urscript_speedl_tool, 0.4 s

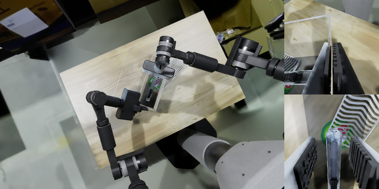R 76 1054 193, -1 100 -1, 95 1 -32, 32. L 20 1036 16, 82 55 -16, -31 20 -93, 2. Camera 1169, 0 100 8, 100 0 0

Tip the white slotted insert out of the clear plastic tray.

speedl(in_tool([0.001, -0.002, -0.056, 0.00, 0.01, 0.00]), a=5) # right
rq_move(153) # right
speedl(in_tool([0.000, 0.000, 0.000, 0.00, 0.00, 0.00]), a=5) # left
rq_move(255) # left
